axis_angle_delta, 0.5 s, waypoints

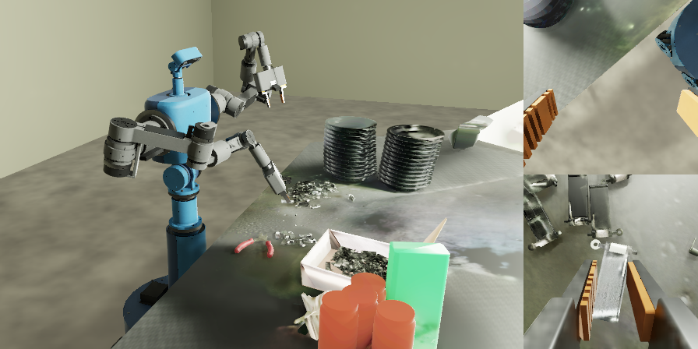R 408 80 43, 44 25 -86, 44 -90 -3, 18. L 219 493 324, 26 0 -96, -64 -75 -17, 68. Camera 944 -1675 810, -32 88 -34, 94 34 0

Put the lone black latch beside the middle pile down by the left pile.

right position: -3.0 2.6 0.2; rotation: 0.13 -0.08 0.99 9.0; gripper: 1.5
left position: 0.0 0.0 0.0
